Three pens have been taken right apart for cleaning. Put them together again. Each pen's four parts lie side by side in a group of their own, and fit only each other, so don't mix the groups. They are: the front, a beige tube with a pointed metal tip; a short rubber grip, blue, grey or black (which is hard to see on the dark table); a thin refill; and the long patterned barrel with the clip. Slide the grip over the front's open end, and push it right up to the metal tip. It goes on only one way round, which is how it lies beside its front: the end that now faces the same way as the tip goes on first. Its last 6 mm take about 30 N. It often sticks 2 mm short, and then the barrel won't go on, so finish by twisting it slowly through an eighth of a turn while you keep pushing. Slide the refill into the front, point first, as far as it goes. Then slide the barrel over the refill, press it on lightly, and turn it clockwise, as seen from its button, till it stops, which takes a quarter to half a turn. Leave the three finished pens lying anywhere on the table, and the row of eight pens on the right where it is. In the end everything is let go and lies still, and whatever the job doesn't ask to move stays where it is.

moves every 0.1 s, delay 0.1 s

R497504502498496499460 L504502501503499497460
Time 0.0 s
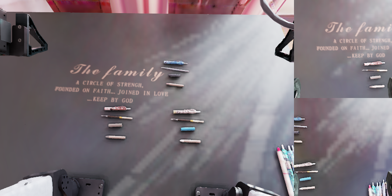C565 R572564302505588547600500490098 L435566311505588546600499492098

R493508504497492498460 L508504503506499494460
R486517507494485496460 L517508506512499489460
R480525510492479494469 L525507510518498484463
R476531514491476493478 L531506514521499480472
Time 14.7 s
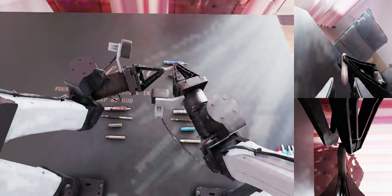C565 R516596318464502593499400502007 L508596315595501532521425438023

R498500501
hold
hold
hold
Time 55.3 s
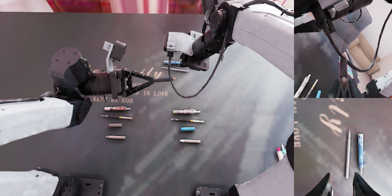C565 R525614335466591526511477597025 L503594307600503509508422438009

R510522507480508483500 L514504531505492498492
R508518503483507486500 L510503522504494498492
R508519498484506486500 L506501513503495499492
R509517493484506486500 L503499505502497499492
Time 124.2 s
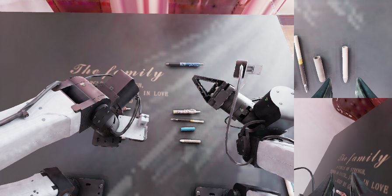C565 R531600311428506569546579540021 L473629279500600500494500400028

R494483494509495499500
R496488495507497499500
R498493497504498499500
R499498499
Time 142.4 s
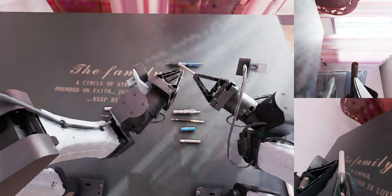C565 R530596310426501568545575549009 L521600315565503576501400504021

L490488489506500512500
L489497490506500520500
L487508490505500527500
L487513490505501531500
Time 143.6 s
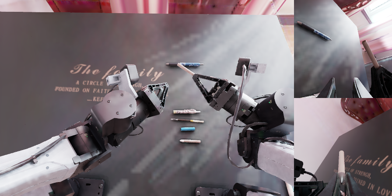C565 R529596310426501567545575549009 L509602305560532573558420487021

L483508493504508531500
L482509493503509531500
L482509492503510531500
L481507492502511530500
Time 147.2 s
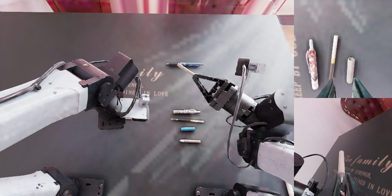C565 R529596310426501567545575549009 L474629291501600505505505400021

L495498490495502501500
L495498490495501501500
L495498489495501501500
L495498489494501501500
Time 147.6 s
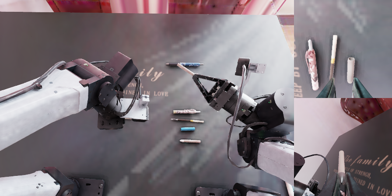C565 R529596310426501567545575549009 L474629291501600505504505400021

L495498490495501501500
L496498492496500501500
L498497495
L499497498
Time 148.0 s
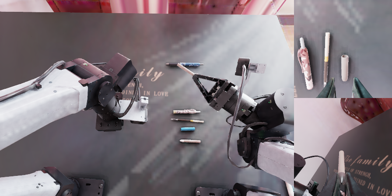C565 R529596310426501567545575549009 L473629289500600501503501400021

L500497500
L501497502
L502498503
L502498503
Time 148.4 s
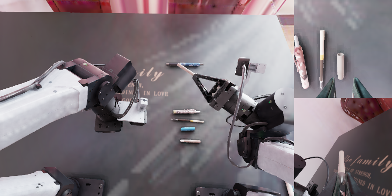C565 R529596310426501567545575549009 L473629288499600499503499400021

L502498503
L502498503
L501498503
L501499502
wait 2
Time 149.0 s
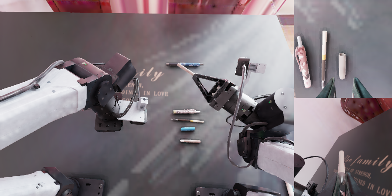C565 R529596310426501567545575549009 L473628288500600500503500400021

hold
L500506501
L500511502
L499518501
L497524499
L496525497498501502500
L497524497497501502500
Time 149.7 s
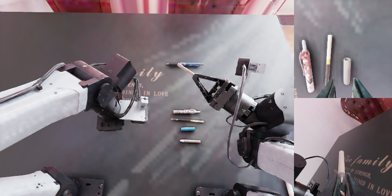C565 R529596310426501567545575549009 L473631289501600502503502400021

L497522497498501502500
L497521496498501502500
L496519495497501502500
L496519495497501502500
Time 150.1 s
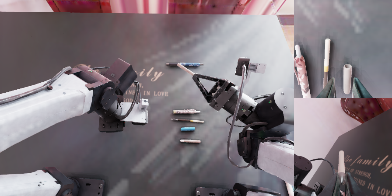C565 R529596310426501567545575549009 L474635290501600502503502400021

L496519494497501502500
L495520493497501502500
L495517493497501503500
L495513494497501502500
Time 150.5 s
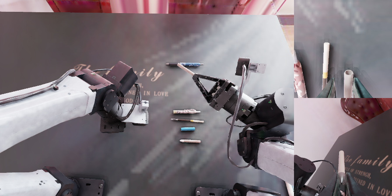C565 R529596310426501567545575549009 L474637290501600502503502400021

L495511494497501502500
L495510493497501503500
L494510492497501503500
L494510492496501503500
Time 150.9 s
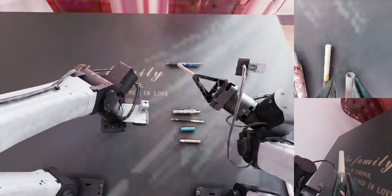C565 R529596310426501567545575549009 L474638290502600503503503400021

L495509492497501503500
L497505496
L498502498
hold
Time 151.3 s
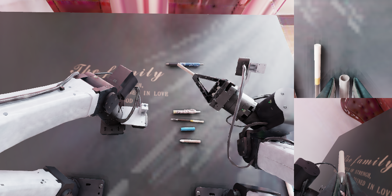C565 R529596310426501567545575549009 L473640289500600500503500400021

hold
L500500500500500500495
L500500500500500500495
L500500500500500500493
L500500499500500500493
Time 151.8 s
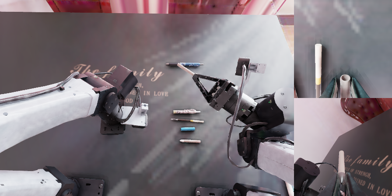C565 R529596310426501567545575549009 L473640289500600500503500400016

L500501500500500500494
L500500500500500500495
L500500500500500500495
L500500500500500500495
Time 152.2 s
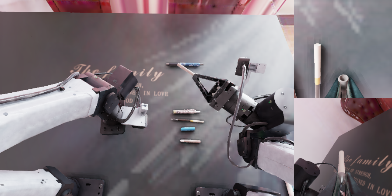C565 R529596310426501567545575549009 L473640289500600500503500400010

L500500500500500500495
L500500500500500500507
L500493500
L500486500
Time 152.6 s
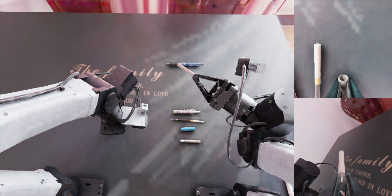C565 R529596310426501567545575549009 L473640289500600500503500400009

L501480502501497499500
L503474504503494497500
L506471509507487494500
L508471510509481491500
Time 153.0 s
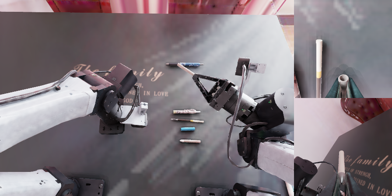C565 R529596310426501567545575549009 L473637289500600501504501400009

L509472512510477489500
L511474514510475487500
L512477515509474486500
L513479516509473484500
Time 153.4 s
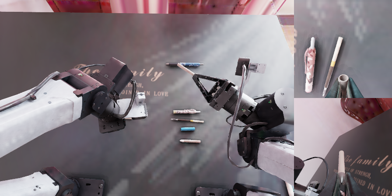C565 R529596310426501567545575549009 L474630291507599511523509403009

L514480517509473483500
L514480518509473482500
L515480519508474480500
L516480520508474479500
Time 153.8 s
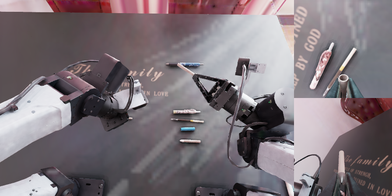C565 R529596310426501567545575549009 L477626295515597521546512412009

L516479520508475478500
L517478521508475478500
L518477522508476477500
L518477523507476476500
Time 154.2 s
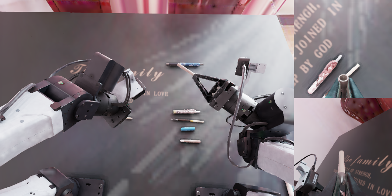C565 R529596310426501567545575549009 L480623299524592531567508426009

L518477523507477475500
L518475524507477474500
L519474524507478473500
L519473525507478472500
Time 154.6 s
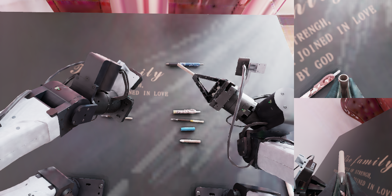C565 R529596310426501567545575549009 L484620303533586540581496442009

L519472526507479471500
L519471526506480471500
L519469526506481470500
L520468526506482469500
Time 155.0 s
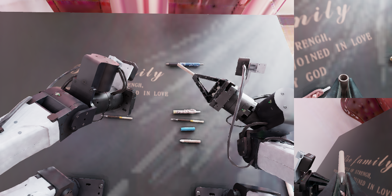C565 R529596310426501567545575549009 L487617308541577549589479458009

L519469525506483469500
L519468525505483469500
L519468525505484468500
L519468525504485468500
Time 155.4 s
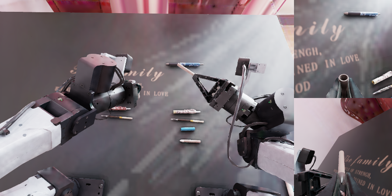C565 R529596310426501567545575549009 L491614312549566557587459473009

L519470524503486467500
L519469524503487467500
L520468523503488467500
L520467522504490466500
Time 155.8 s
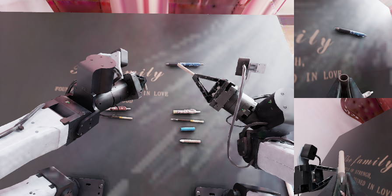C565 R529596310426501567545575549009 L495611317555554563577437487009

L520465521504491466500
L519465520504492465500
L520463519503493465500
L520462518503494464500
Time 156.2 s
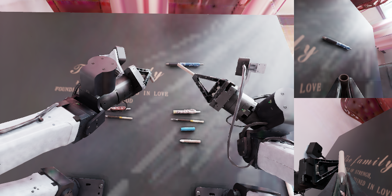C565 R529596310426501567545575549009 L499609323560541569559419496009

L520462515503495464500
L521462513503497464500
L517464508505499472500
L515464506505499473500
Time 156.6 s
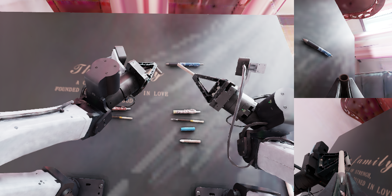C565 R529596310426501567545575549009 L504607327564527572535406503009

L514464505505500475500
L514469504504500476500
L511474503504501481500
L510473501505501484500
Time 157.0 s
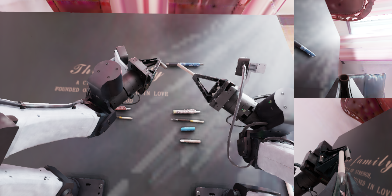C565 R529596310426501567545575549009 L507604329567516573518402505009

L511472500506501486500
L512474498505501487500
L512476498505500488500
L508477500505500490500
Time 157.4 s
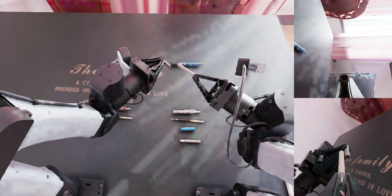C565 R529596310426501567545575549009 L509602328569511572510401506009

L505478502506499492500
L503479503506499493500
L503480503506499494500
L503481502505500494500
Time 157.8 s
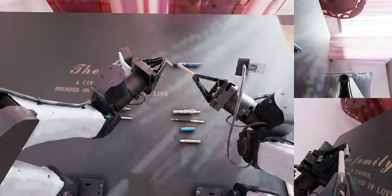C565 R529596310426501567545575549009 L511601328569508572506400506009

L503481502505500494500
L503483502505500495500
L503486502504500496500
L502490502503500498500
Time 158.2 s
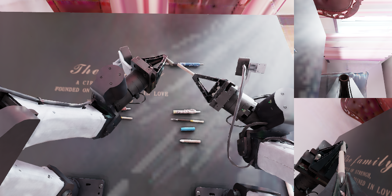C565 R529596310426501567545575549009 L511599328569505572503400504009

L501495501
hold
hold
hold
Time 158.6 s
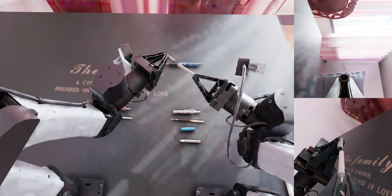C565 R529596310426501567545575549009 L512596328569501573501400501009

L502501498
L505501497500501500500
L507501496
L507501495
L507501495
L504500497
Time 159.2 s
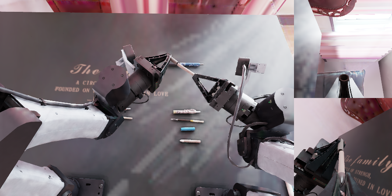C565 R529596310426501567545575549009 L514596327570501572501400501009

hold
hold
hold
hold
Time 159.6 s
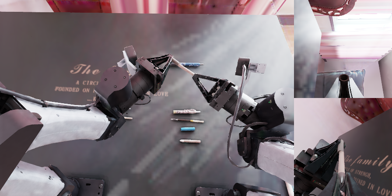C565 R529596310426501567545575549009 L515596326570501572501400501009

L499501500
L499502500
L500502500
L500502500
L500502500
hold
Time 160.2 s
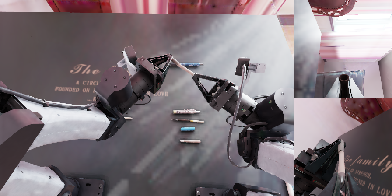C565 R529596310426501567545575549009 L515596326569501572500400501009

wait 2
L499502499
L499502499
L499502499
L499502499
L499503499
L499503499
